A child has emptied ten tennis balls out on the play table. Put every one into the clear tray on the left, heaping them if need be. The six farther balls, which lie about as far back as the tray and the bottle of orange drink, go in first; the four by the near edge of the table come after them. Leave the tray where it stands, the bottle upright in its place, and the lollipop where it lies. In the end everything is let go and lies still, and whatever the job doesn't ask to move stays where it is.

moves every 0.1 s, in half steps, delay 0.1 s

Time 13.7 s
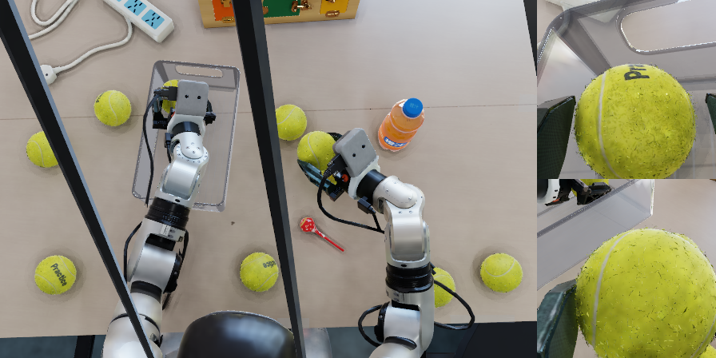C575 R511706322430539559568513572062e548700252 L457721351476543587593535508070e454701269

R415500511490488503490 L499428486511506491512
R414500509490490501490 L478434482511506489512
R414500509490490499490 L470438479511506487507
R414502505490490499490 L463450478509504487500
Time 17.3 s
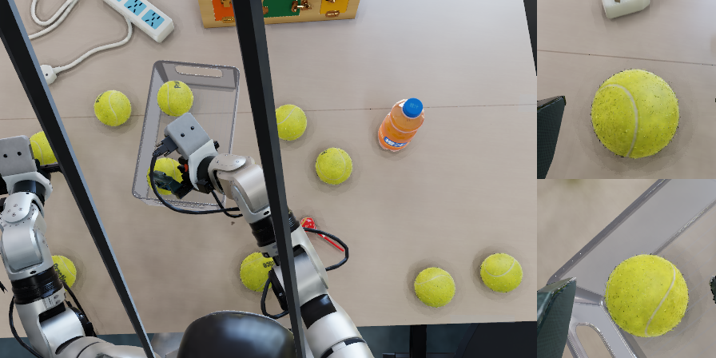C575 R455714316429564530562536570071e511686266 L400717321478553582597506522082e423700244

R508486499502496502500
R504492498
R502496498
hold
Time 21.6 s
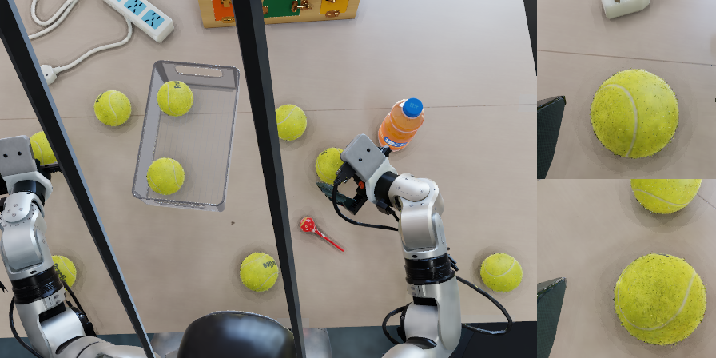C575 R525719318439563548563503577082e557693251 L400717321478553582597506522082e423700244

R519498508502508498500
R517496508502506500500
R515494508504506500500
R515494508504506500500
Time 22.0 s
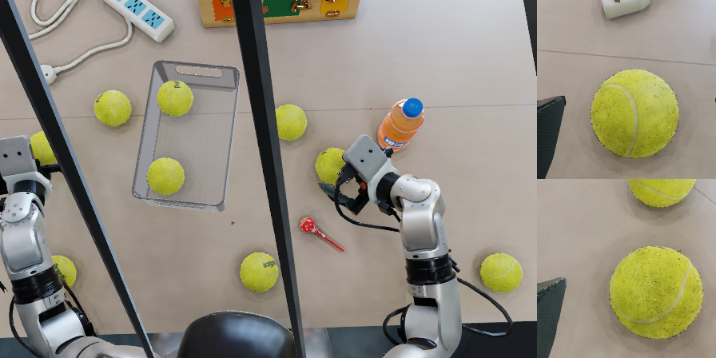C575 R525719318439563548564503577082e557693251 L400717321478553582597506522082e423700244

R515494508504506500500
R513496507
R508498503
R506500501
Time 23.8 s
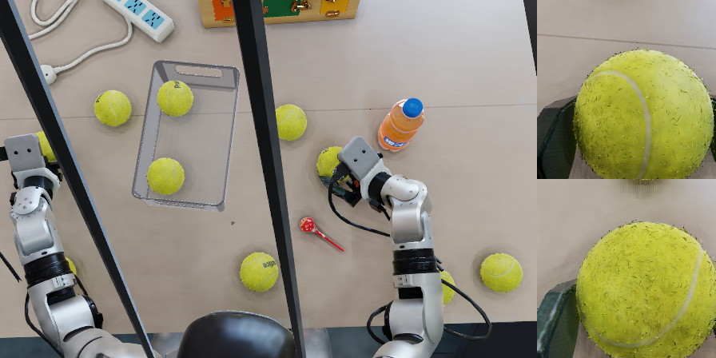C575 R525731322441563551567502574062e552697253 L397729326478553582597505523062e426701249

R490500499500496500483 L502500500500500500483
R490500499500496500483 L500500500500500500483
R490468499500494502490 L502468500504504502490
R494436501502494504490 L504436502506508501490
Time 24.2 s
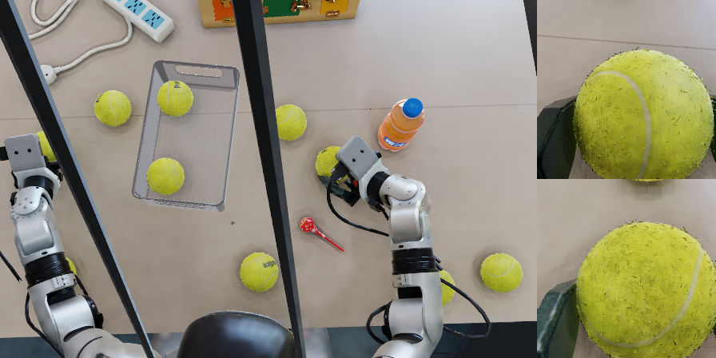C575 R525731322441564550566502575062e552696253 L397728326478553582597506522062e425701249

R482422502505492506490 L513420507510510501490
R472424503507494509490 L522420514514510501490
R478452502505496508490 L519452510510506499490
R492474501 L509474505506502499490
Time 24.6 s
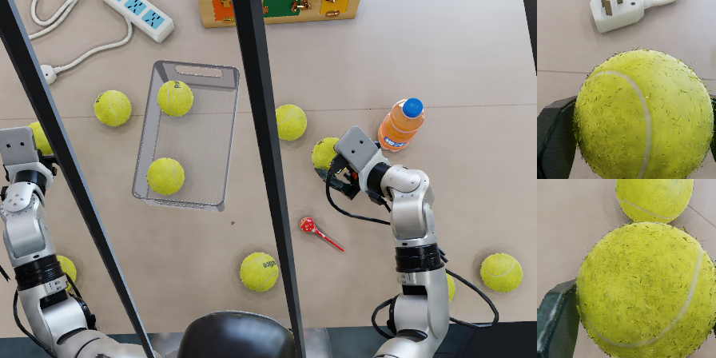C575 R521719323438560550563501577062e553694254 L400717327482549585598506517062e424699248

R500488500 L500486502
R500492500 L498488502
R500492502 L498488502
R502494502 L498488502
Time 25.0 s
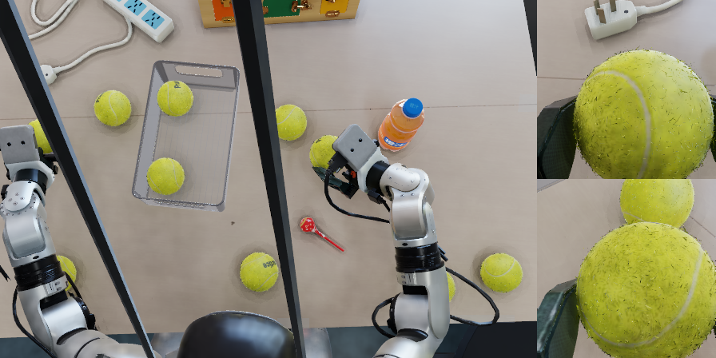C575 R521719323438560550563501577062e553694255 L400717327482549585598506517062e424699248

R500494500 L498492502
R500496500 L498494500
hold
hold
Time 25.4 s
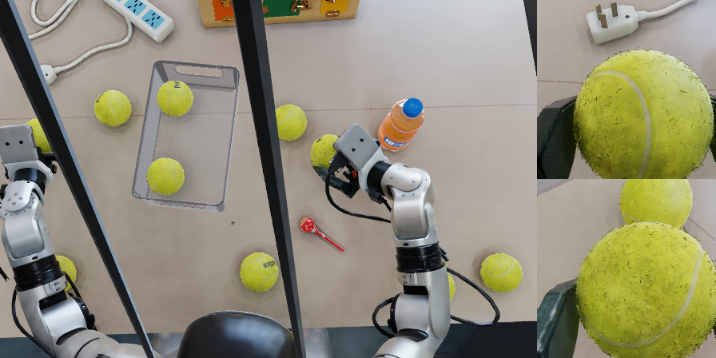C575 R521718323437560550563502578062e553693255 L400716328482548586598505517062e424699248

hold
hold
L526490513500512504490
L551482527501522506490
L551484527501522506490
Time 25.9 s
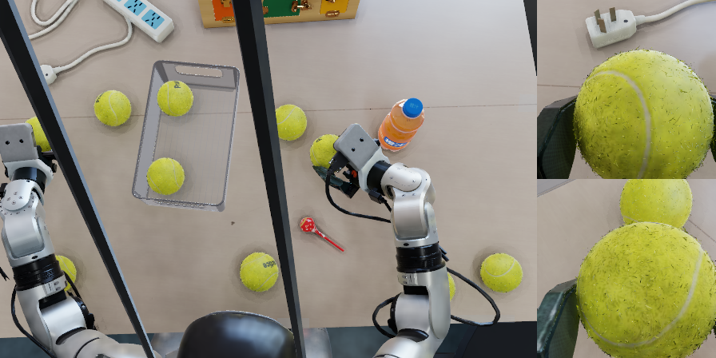C575 R521718323437559550563501578062e553693255 L403713330486547587599507512062e424699249

L557488526501524506490
L563486528501526508490
L574478532501530510490
L574478530501530512490
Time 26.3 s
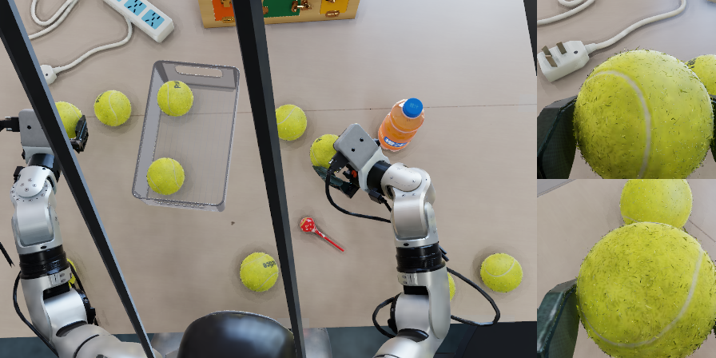C575 R521718323437559550563501578062e553693255 L414710335499545589599510497062e424697252

L575480528501530512490
L575482526501530510490
L577482526501530512490
L579484526501528512490
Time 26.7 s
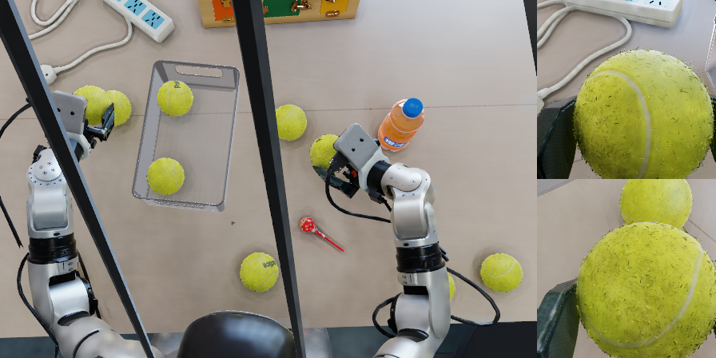C575 R521718323437559550563501578062e553693255 L428705340513544589596515478062e425695257

L577490524499528512490
L579494522499528512490
L582502520499528512490
L582504520499528512490
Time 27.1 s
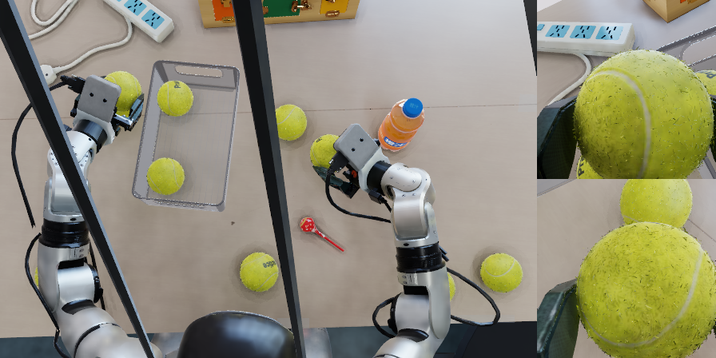C575 R521718323437559550563501578062e553693255 L442703344525544586590523462062e428692262

L582512518499528512490
L580520516499526514490
L580526516497526514490
L576532516499524514490
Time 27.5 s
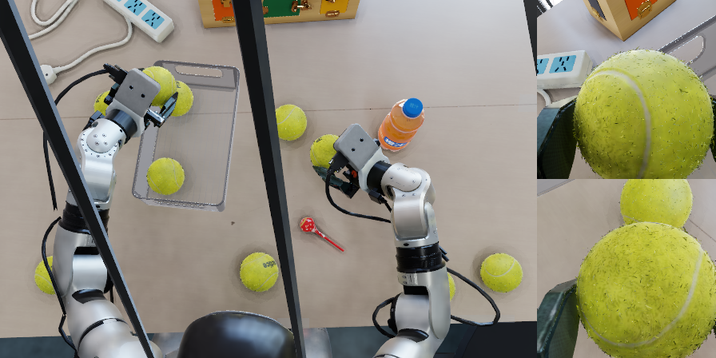C575 R521718323437559550563501578062e553693255 L456705347536546581580529448062e433692267

L574542514499522514490
L570546513499522514490
L558554514499516510490
L546566517499510508490
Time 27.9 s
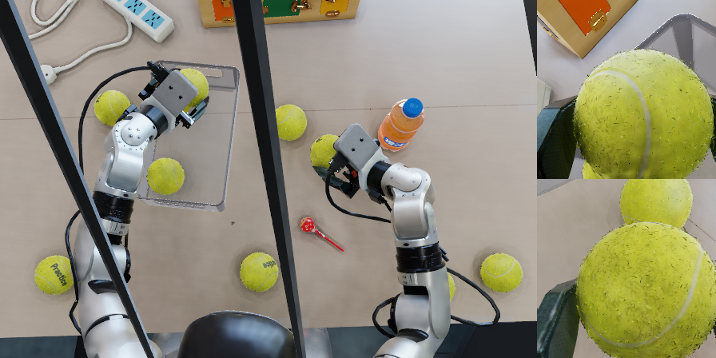C575 R521718323437559550563501578062e553693255 L468712349543549576571533438062e439692270

L534560515501506506490
L519546512501504506490
L511534509
R496498502 L511522505
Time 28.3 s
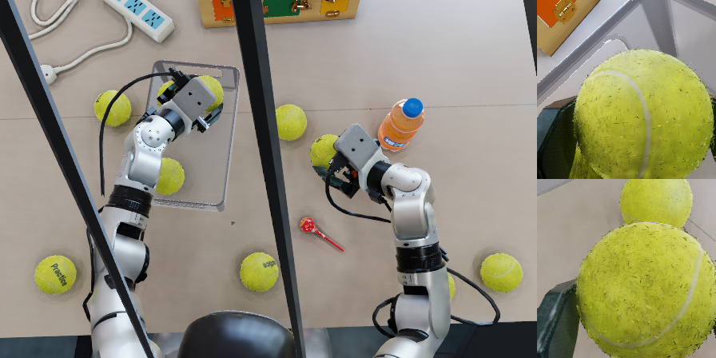C575 R521718323437559550563501578062e553693255 L471722350543551574569534437062e444693272

R490496505500498498490 L510514503
R467490513501494492490 L510504503502502502514
R446484522505490485490 L508502503500502502509
R432484523504490481490 L506476497500500498505
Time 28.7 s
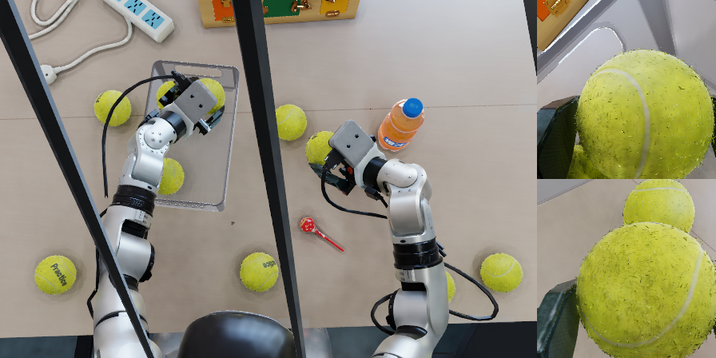C575 R516715325437560549560498580062e551692258 L471724351543551575569535437071e445693272

R432486523504492479490 L503454492497498494500
R432486523504492477490 L505438487497496490500
R432486521505494475490 L487440487495492486500
R431486517505494475490 L466446485492486485500
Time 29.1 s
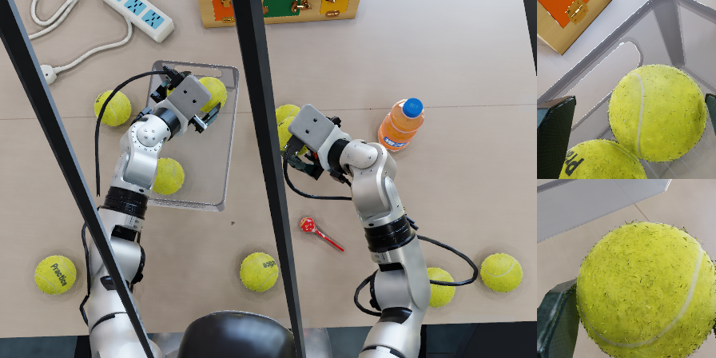C575 R503711329441565547554489583062e543687265 L468716349541550576573532439070e441693271

R433486515505494475490 L454450487490484485500
R433488515507494473490 L448462485490482485512
R431490511507496471490 L438474486490480485512
R433490509509496471490 L436482485491480487507
